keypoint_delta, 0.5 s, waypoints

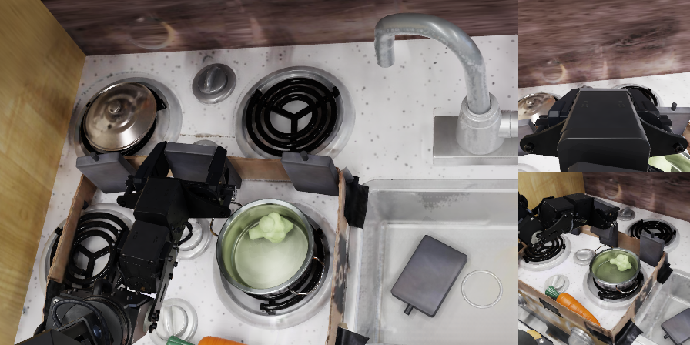R -221 586 310, 16 33 93, 98 6 -19, 48. Camera 705, -23 87 44, 97 26 0

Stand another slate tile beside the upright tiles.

R457548506490466505478460519
